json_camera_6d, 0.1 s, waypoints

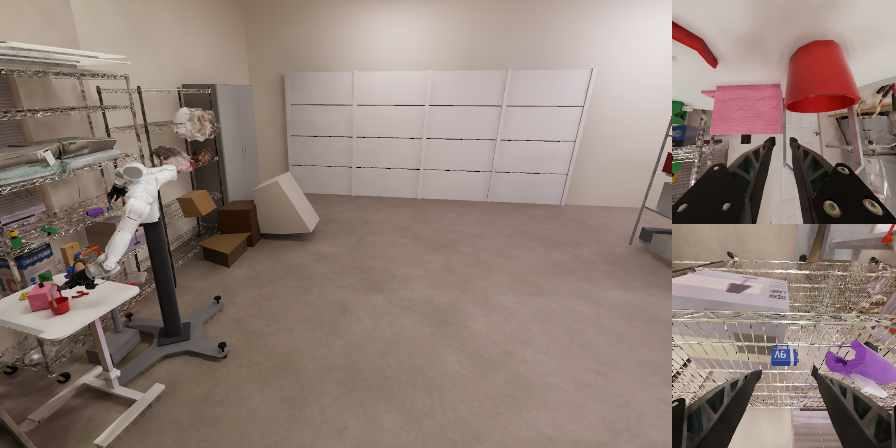R -1716 -175 2683, -52 78 35, -15 32 -93, 65. L -1401 325 1771, -87 48 -16, 33 31 -89, 22. Camera 1026, 0 -94 -35
{"right": {"position": [-1.716, -0.175, 2.683], "rotation": [0.840, 0.540, 0.054, -0.148, 0.324, -0.935], "gripper": 0.065}, "left": {"position": [-1.401, 0.325, 1.771], "rotation": [0.376, 0.824, 0.424, 0.330, 0.309, -0.892], "gripper": 0.022}}

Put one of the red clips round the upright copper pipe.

{"right": {"position": [-1.716, -0.174, 2.683], "rotation": [0.841, 0.538, 0.054, -0.147, 0.324, -0.935], "gripper": 0.066}, "left": {"position": [-1.371, 0.304, 1.774], "rotation": [0.369, 0.825, 0.427, 0.329, 0.314, -0.890], "gripper": 0.023}}
